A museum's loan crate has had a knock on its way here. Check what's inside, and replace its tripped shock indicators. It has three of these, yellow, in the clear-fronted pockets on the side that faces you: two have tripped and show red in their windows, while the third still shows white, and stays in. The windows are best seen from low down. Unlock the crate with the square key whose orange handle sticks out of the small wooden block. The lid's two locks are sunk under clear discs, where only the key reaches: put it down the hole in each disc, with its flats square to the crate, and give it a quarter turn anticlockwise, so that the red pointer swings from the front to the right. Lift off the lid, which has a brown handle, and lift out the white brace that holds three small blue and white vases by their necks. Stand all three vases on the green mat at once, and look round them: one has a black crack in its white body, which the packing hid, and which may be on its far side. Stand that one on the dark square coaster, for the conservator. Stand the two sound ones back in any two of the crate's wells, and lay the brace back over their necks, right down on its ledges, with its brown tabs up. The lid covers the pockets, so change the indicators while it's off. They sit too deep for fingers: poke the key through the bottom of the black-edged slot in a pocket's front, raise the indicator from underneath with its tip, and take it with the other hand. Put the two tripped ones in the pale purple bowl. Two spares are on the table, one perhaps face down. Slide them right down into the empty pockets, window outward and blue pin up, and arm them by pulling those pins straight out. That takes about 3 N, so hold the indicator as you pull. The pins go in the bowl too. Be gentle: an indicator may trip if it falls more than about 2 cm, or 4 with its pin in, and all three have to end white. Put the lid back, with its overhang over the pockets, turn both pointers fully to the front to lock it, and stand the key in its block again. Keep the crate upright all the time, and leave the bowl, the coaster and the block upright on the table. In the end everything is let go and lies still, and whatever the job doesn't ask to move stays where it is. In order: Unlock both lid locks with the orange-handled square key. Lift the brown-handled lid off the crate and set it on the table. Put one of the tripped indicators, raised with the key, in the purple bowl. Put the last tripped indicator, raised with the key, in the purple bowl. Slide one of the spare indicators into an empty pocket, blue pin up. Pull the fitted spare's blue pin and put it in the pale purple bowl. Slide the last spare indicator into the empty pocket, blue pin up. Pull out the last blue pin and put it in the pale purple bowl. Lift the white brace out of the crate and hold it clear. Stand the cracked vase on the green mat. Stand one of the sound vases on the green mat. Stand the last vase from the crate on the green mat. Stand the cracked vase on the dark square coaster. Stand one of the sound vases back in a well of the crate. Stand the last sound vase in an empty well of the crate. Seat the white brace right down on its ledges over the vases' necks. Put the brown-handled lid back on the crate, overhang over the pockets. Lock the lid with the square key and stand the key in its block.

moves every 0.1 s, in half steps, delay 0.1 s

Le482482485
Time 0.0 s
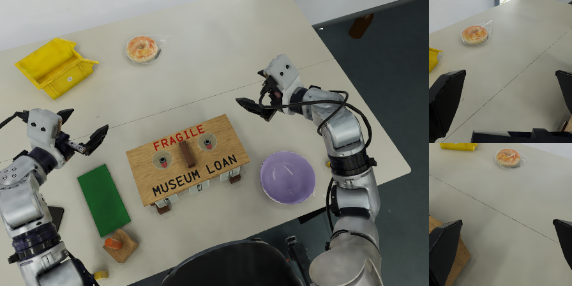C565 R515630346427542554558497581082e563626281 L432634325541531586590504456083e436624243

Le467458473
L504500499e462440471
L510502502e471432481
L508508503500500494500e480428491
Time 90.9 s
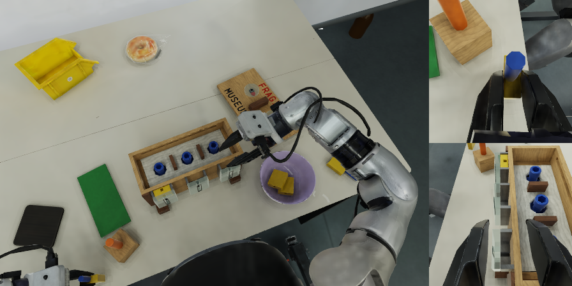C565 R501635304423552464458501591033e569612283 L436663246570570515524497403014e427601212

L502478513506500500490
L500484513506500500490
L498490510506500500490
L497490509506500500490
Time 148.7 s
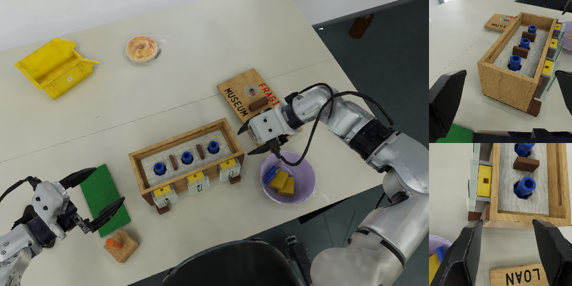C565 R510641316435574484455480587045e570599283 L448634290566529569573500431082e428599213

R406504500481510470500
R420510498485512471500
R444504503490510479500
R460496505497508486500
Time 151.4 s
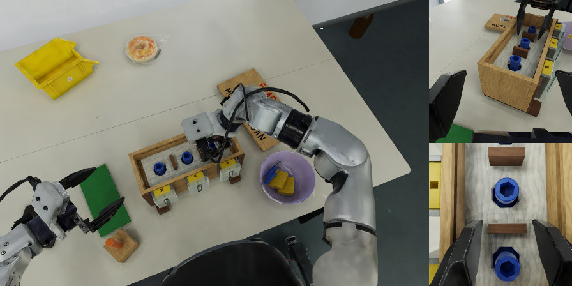C565 R487652314450583477458500591045e549605293 L448634290566529569573500431082e428599213

R505510498501500498460
R505510498499500497460
R505510498499500497469
R507510498499502497469
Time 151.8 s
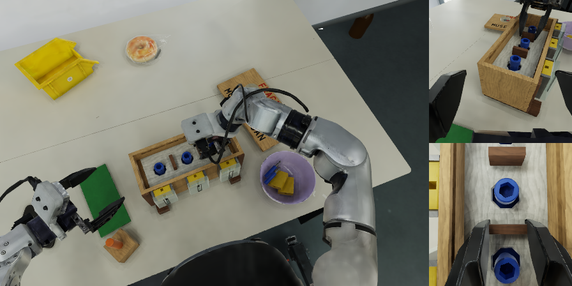C565 R487652314450583477458499591032e549605293 L448634290566529569573500431082e428599213

R505510498499500497469
R504506499
R506504500
R505498498
R505492498
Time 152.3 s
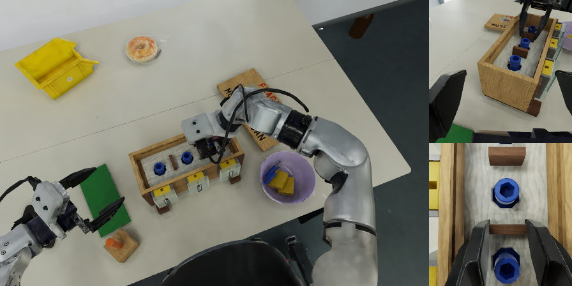C565 R487652314450583477458499591032e549605293 L448634290566529569573500431082e428599213

R504484499
R502476501
R502470501
R501466503
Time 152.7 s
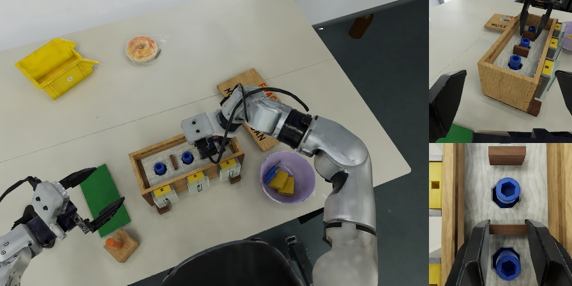C565 R488651314451584477458500591032e549604293 L448634290566529569573500431082e428599213

R501466503
R496464499
R494458500
R494452500
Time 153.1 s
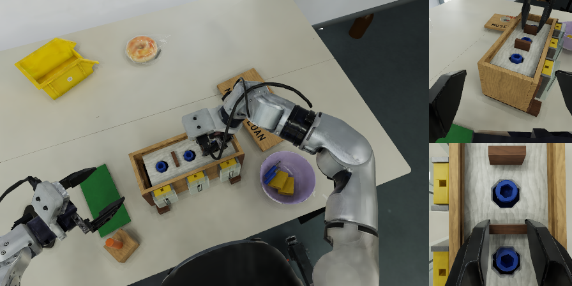C565 R489647314452585478459500591032e549602293 L448634290566529569573500431082e428599213

R494448500
R494446498
R492454497
R494462498
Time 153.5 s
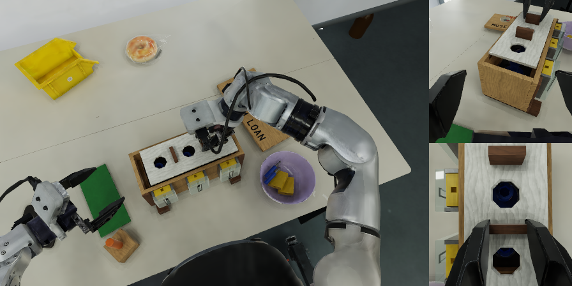C565 R489641315452585478459500591032e549599293 L448634290566529569573500431082e428599213

R494474498
R494480500
R492482499
R492482499
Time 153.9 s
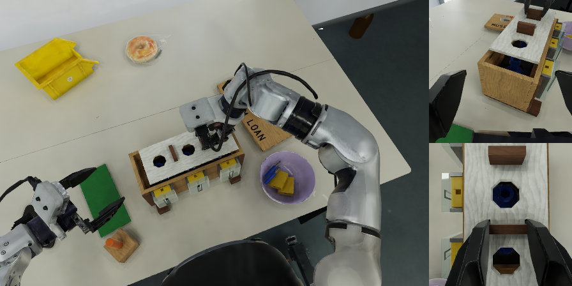C565 R489639314453585478459501591032e549598293 L448634290566529569573500431082e428599213

R492484499
R492484497
R494488498
R496492499
R500496500
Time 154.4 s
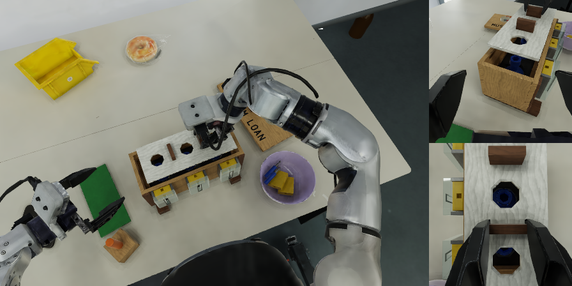C565 R488637314451584478458500591032e549597293 L448634290566529569573500431082e428599213

hold
hold
hold
hold
R510498508498504506490 L507504505499504504460
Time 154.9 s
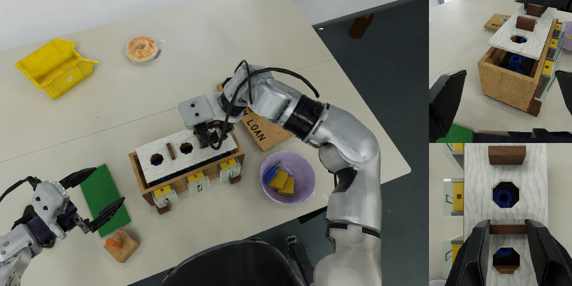C565 R488637314451584478458500591032e550597293 L448634290566529569573500431082e427599214

R517496517496508511490 L512508509495506509460
R541494534493518525490 L527518520486516520471
R559490549491526537490 L540528530476522530490
R581482564490536552490 L554542539468530541500
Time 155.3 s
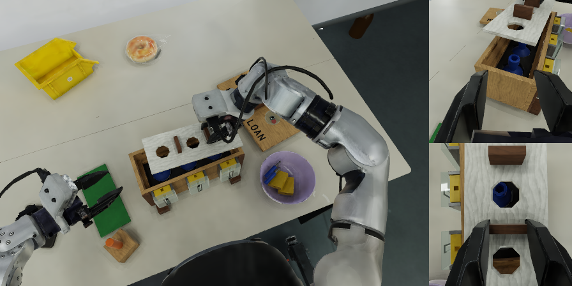C565 R496637320439577480469500595032e556600291 L453636293568539562566503425039e427601219

R590474569490538562490 L557554542460534551500
R602470571494540568490 L551556540460532551500
R607464569500542570490 L538558535462526550500
R602464559504540563490 L521546523471518538500
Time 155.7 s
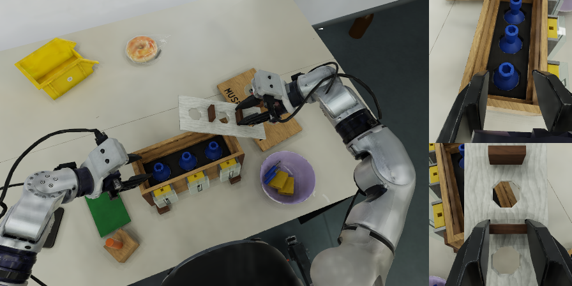C565 R511635330415552492491500600032e565606287 L463641300566564539548503413039e428603234

R596466552505536557490 L512532515480512527500
R570474536505526540490 L502518507490504516500
R549488522503518527490 L501508503497502508500
R527498508500510511490
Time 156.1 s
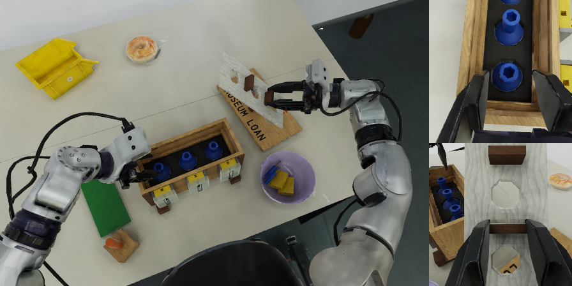C565 R526628340403522513513499599032e567612284 L465646302558577526543499410039e431603244

R512506502499504504490 L503498503
R505508498 L503498503
R505508498 L503498503
R503506497 L504496501
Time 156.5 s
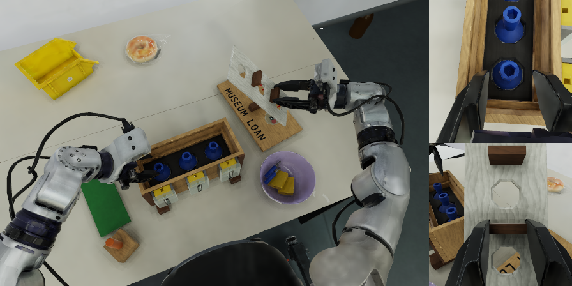C565 R527628340403520515515499599032e567612284 L465646302558577526542499409039e431603244

R503506497 L504498501
R503508499
R503508499
R503506499
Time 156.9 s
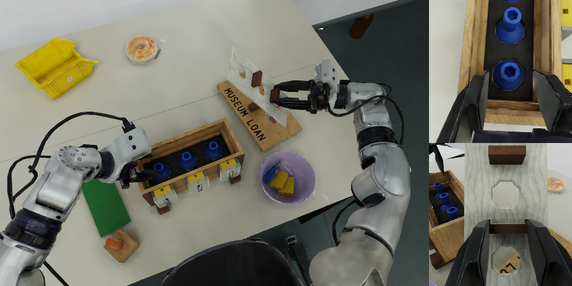C565 R528629340403520514515499599032e567612284 L465646302558577526542500409039e431603244

hold
hold
hold
hold
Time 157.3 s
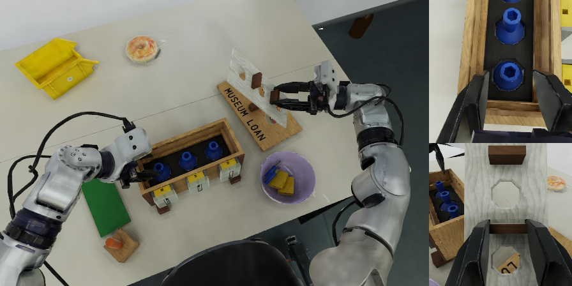C565 R528629340403520514514500599032e567613284 L465646302558577526542500409039e431603244

L502506501
L504512501
L506526502
L506536502502498501500
L506538502
L506536502
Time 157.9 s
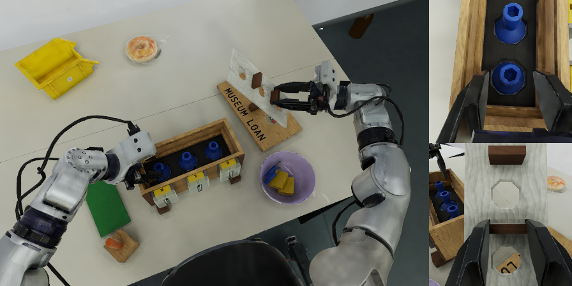C565 R528629340403520514514499599032e567613284 L466650303557577527542500409039e432605245

L506526502
L503518503
L499510502
L498506499
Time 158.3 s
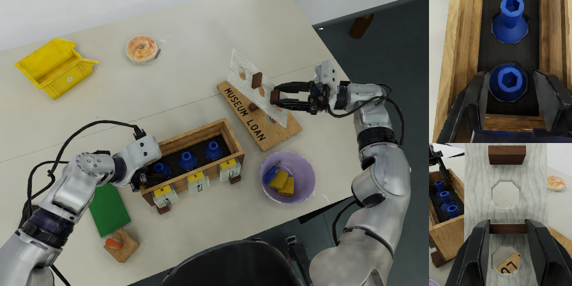C565 R528629340403520514514499599032e567612284 L468654303557577527542501409039e432607245

L496504499500500500495
L496504499500500500495
L496504499500498500490
L496504499498498499490
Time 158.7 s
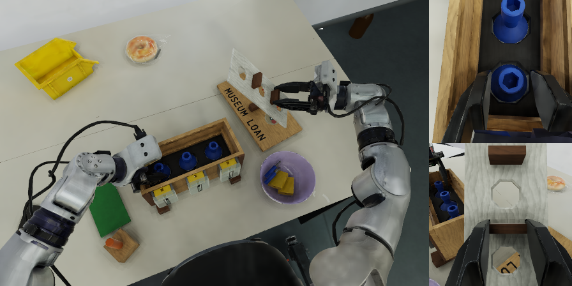C565 R528629340403520514514499599032e567612284 L468654303557577527541502409033e432607245

L498502499500498500490
L498500499500500500490
L498500499500500500490
L498500499500500500490
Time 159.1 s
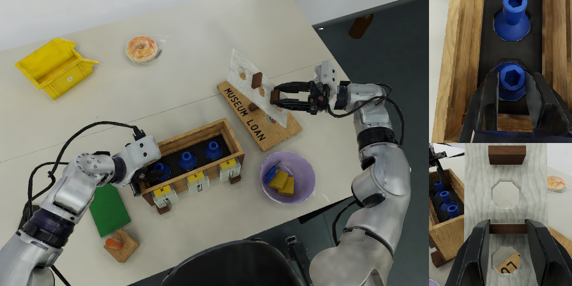C565 R528629340403520514514499599032e567612284 L467655303557577528542502409021e432608245

L500500500500500500495
L500500500500500500495
L500496500500500500495
L500492500500500500505
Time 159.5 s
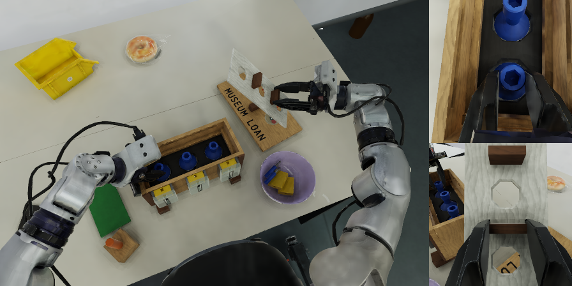C565 R528629340403520514514499599032e567612284 L467655303557577528542502409021e432607245

L500482500
L497472501
L497452501
L499440502
L501426503
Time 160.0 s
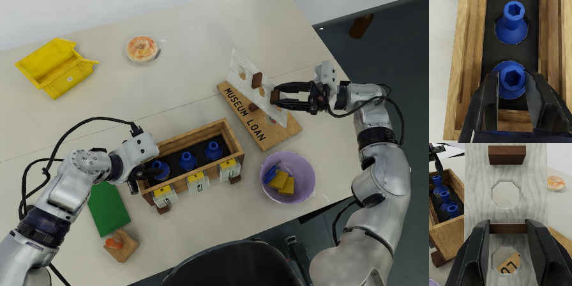C565 R528629340403520514514499599032e567612284 L466649303556578528542502409021e432605245

L504418499
L504420499
L504428499
L504450499
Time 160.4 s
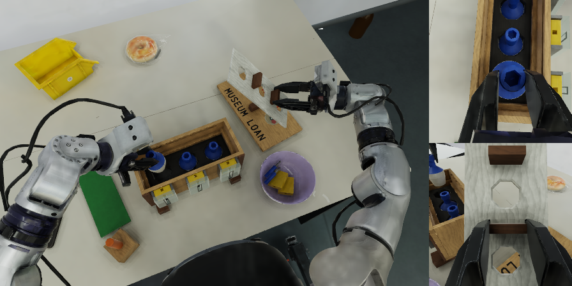C565 R528629340403520514514499599032e567612284 L467636304556578528542502409021e432598245

L502466501
L502482501
L501488503
L501492503
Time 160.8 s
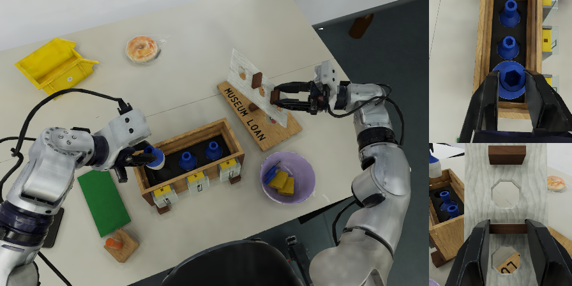C565 R528629340403520514514500599032e567613284 L467631303556578527542501409021e433596246

L501492503
L503492503
L502494501
hold
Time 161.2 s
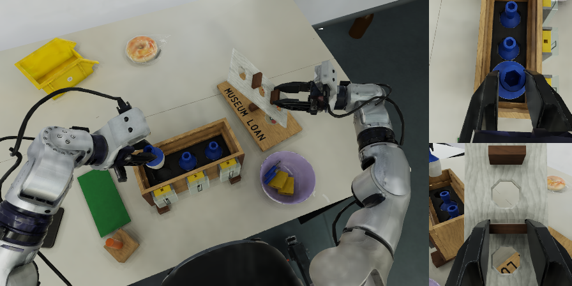C565 R528629340403520514514500599032e567613284 L467630303556578528542502409021e433595246

hold
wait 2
L489498500500494500500
L477498500497486501500
L448494498496468501500
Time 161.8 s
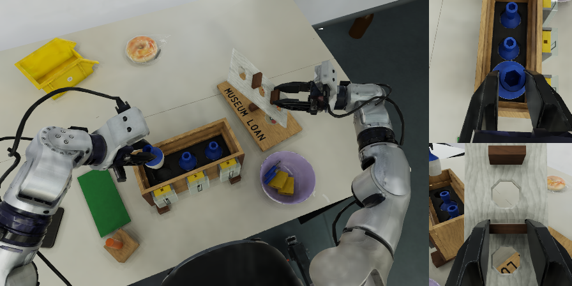C565 R528629340403520514514500599032e567613284 L465630303556578529545501411021e432595244

L424490498495452502500
L401494498494438504500
L390504498492430504500
L389528500493426502500
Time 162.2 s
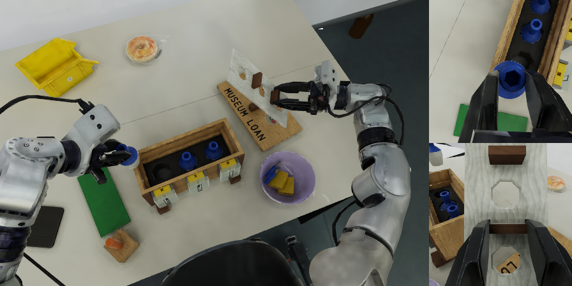C565 R528629340403520514514500599032e567613284 L452628303544579542569500427021e430594240

L392552499494424500500
L402574500496424501500
L407582504499426502500
L421582505502436501500
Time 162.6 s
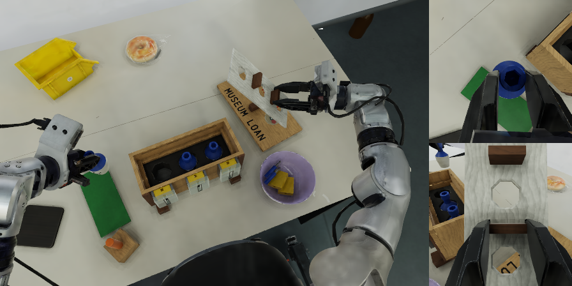C565 R528629340403520514514500599032e567613284 L433639302520582554594499466021e429598236

L433578508503444499500
L452566508504460499500
L468560507504472501500
L482550504503486503500
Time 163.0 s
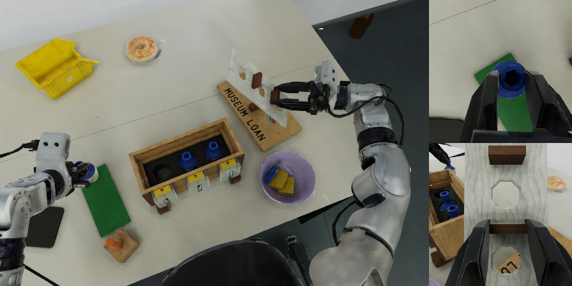C565 R528629340403520514514500599032e567613284 L423653302502582557600499497021e428607235

L494542504
L495530502
L496526501
L494520498
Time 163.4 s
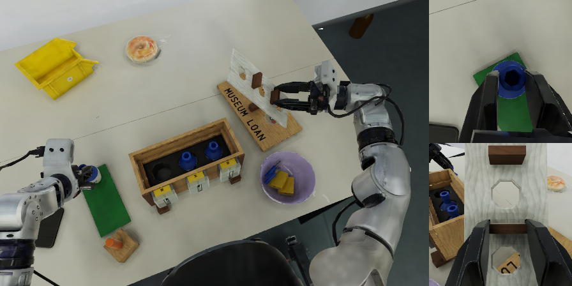C565 R528629340403520514514500599032e567613284 L422660303500581559600499501021e428610235

L497516497
L498512495
L499510496
L499508496497502501518
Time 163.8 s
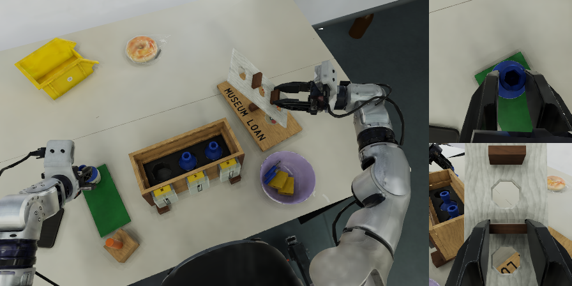C565 R528629340403520514514500599032e567613284 L422661303499581559600499502021e429611235

L499508496497502501518
L499508496497500501511
L499506497
L501504498
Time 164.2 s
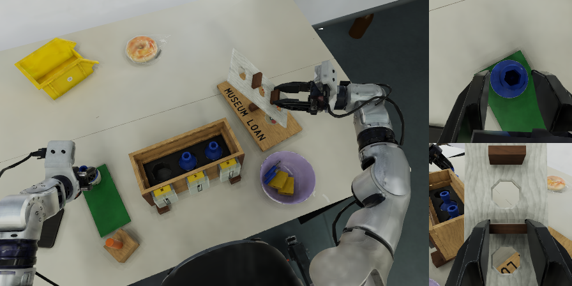C565 R528629340403520514514500599032e567613284 L422661303500581558600500501038e429611235

L501504498
L501504498
hold
hold
hold
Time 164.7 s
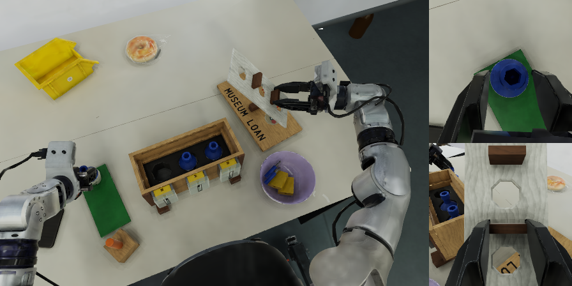C565 R528629340403520514514500599032e567613284 L422662302499581558600500501038e429611235

hold
L499496497
L499490497
L499476496
L500462494
L516448497503510499500
L532442499503518499500
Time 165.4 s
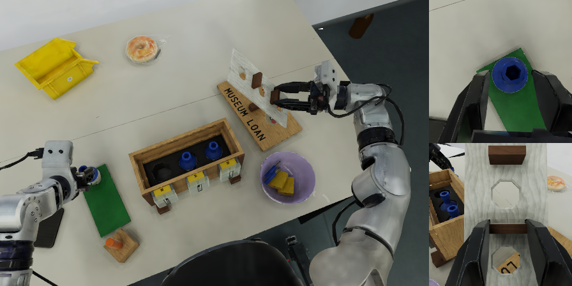C565 R528629340403520514514500599032e567612284 L422658301499582557600500501038e428610235

L563444504503536499500
L587446506503548499500
L608454508503560499500
L617460507500566500500
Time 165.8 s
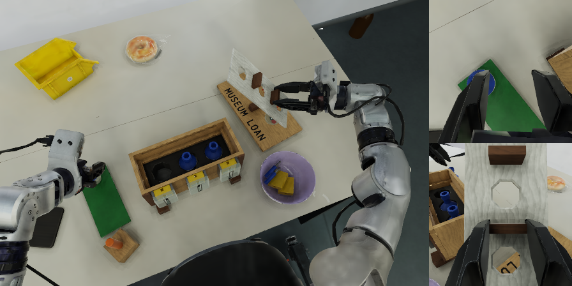C565 R528629340403520514514500599032e567612284 L436647303517580558596498474038e428605237

L624472509500570500500
L628484511500572500500
L626500512503572499500
L627506515504574499500
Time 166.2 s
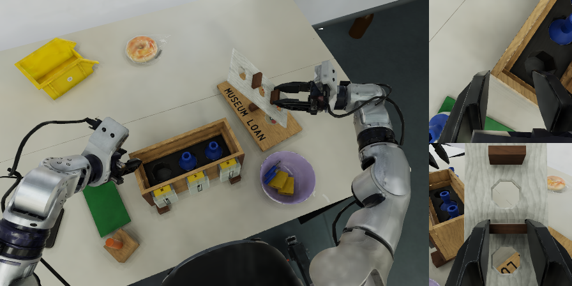C565 R528629340403520514514500599032e567612284 L456644306539579547579497439038e431603243

L612510513504566499500
L595510514504556501500
L560506511504538501500
L540502508504526501500
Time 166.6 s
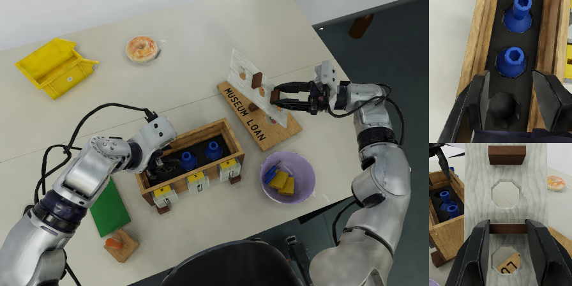C565 R528629340403520514514500599032e567612284 L478646308557578527547497412038e437604252

L517498506504512501500
L507494505504506501500
L501492504
L501492504
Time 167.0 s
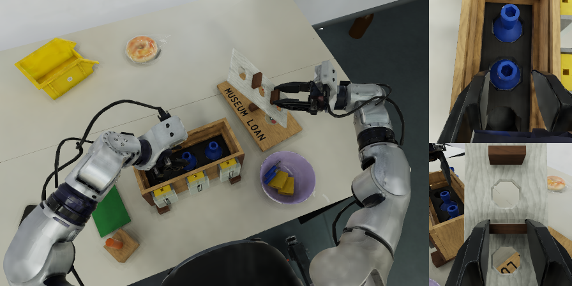C565 R528629340403520514514500599032e567612284 L480647308558578525542497409038e438604254

L501492504
L502490505
L501494503
L501496503
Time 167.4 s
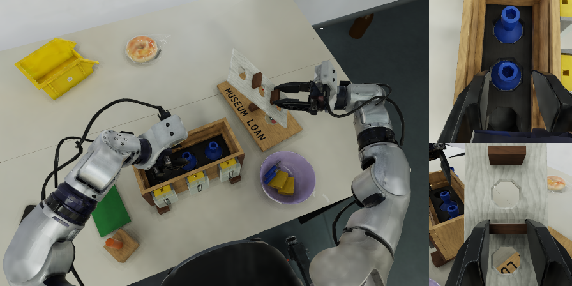C565 R528629340403520514514500599032e567612284 L480646309557578525542498409038e439604255

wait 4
L502506501
L504512501
L507526505503500499500
L507538505
L507540505504500501500
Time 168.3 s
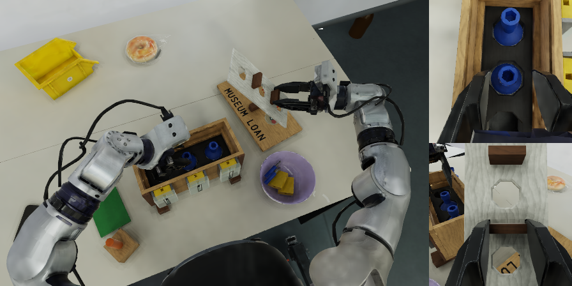C565 R528629340403520514514500599032e567612284 L481648309558577525541499409038e439605255

L505536504
L504528501
L502520501
L501514498
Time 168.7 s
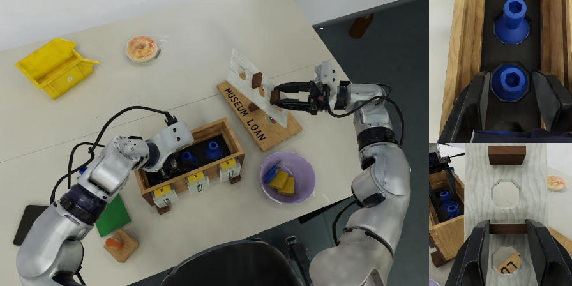C565 R528629340403520514514500599032e567612284 L482653311558577527541501409038e440608255

L499510497
L499508497498498499495
L499508497498498499495
L499506497498500499490
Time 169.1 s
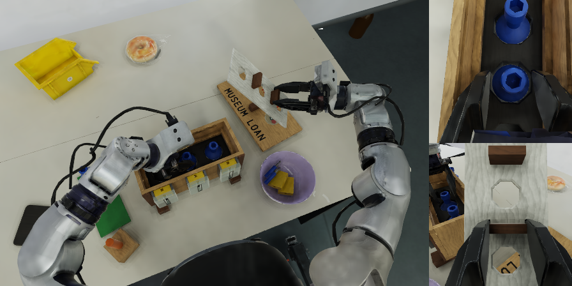C565 R528629340403520514514500599032e567612284 L482654311557577527542501409035e440609256

L501504498498500499490
L501502498498500499490
L501502498500500500490
L499502497500500500490
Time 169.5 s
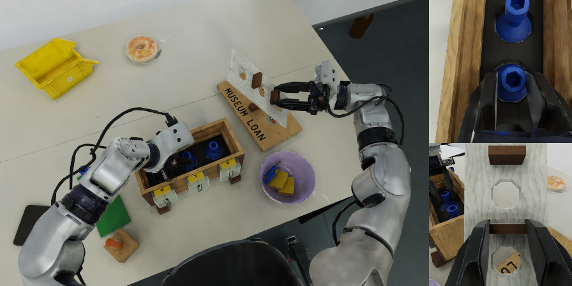C565 R528629340403520514514500599032e567612284 L482654311557577527542501409021e440609255

L501502498500500500490
L499502497500500500495
L498502499500500500495
L500498500498500499495
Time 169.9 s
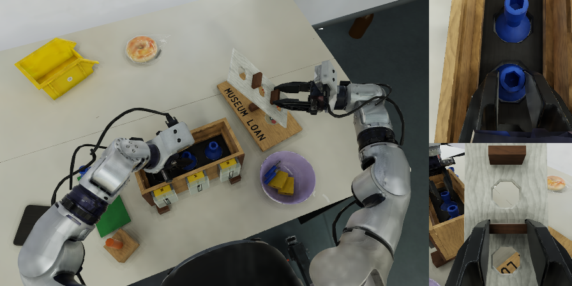C565 R528629340403520514514500599032e567612284 L482654311557577528542501409021e440609255

L498494499498500499505
L498484499
L500472500
L499452502
